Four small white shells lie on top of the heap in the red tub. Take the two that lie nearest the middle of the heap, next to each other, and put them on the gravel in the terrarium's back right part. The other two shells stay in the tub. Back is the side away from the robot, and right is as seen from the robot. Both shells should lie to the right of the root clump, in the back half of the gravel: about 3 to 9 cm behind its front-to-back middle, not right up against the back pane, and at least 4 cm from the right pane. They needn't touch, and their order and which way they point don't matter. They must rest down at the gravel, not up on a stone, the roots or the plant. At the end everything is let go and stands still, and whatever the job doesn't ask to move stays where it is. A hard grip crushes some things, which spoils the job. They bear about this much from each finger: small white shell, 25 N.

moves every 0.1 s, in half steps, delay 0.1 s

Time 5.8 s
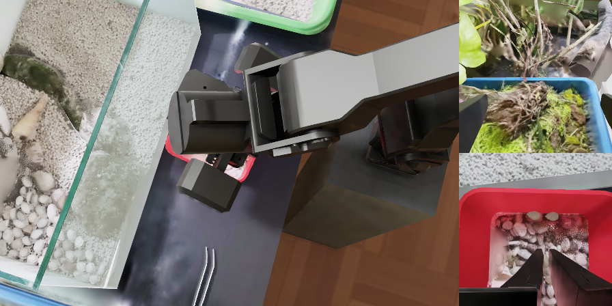C578 R495682298462591518542500591004 L433616212425561525531499595087

R504446497
R504422499501498504500
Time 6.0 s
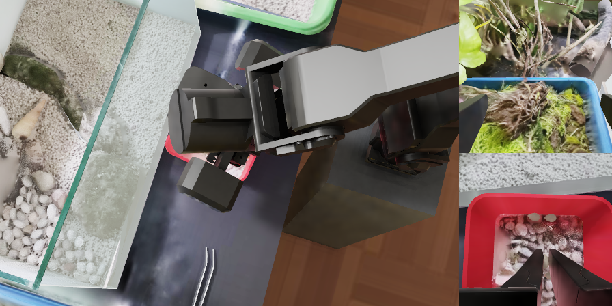C578 R496677297461590519542499591004 L433616212425561525531499595087

R506408501501498504500
R504398501501494504500
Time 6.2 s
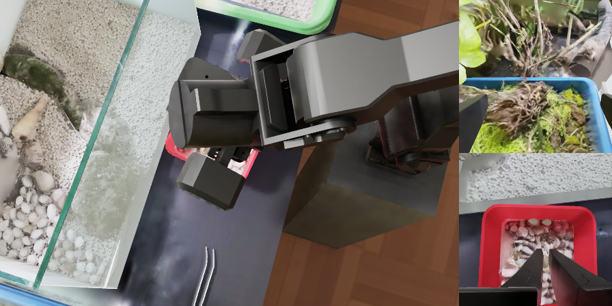C578 R496669297460590519541500591004 L433616212425561525531499595087

R502398502501492504500
R500398502503492506500
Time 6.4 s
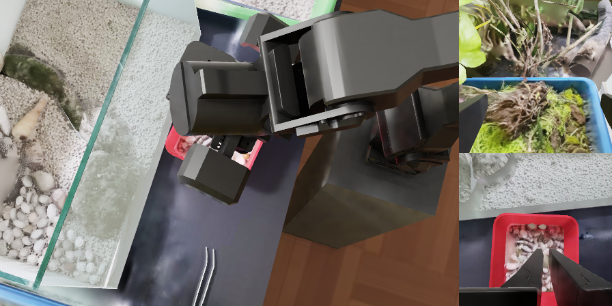C578 R496659297458589518540500592004 L433616212425561525531499595087

R500400502503490506500
R493400505501490508500
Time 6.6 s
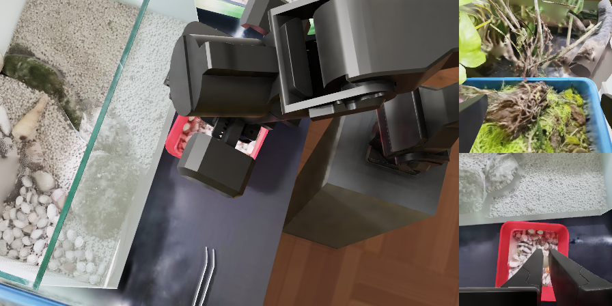C578 R496649298456588518537500593004 L433616212425561525531499595087

R485402509501492508500
R473404511501494508500
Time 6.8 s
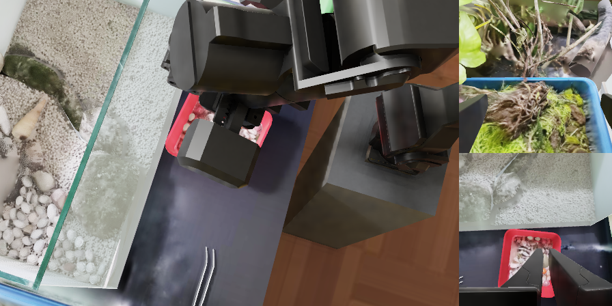C578 R495639299453587517534500594004 L433616212425561525531499595087

R468406512503494506500
R460408513503496508500
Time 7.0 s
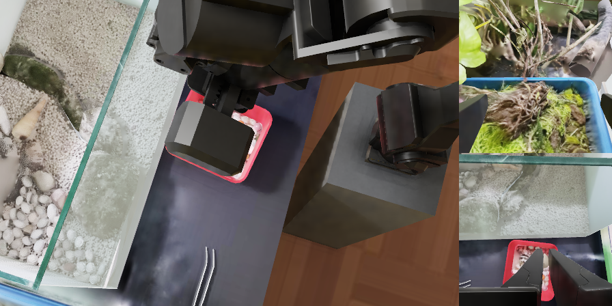C578 R493631299451586517532500595004 L433616212425561525531499595087

R454412514501496508500
R456426514501498506500
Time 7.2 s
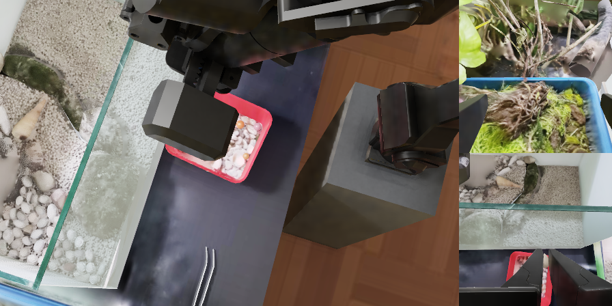C578 R488620301448584517531500595004 L433616212425561525531499595087

R459438511501498506500
R476468504
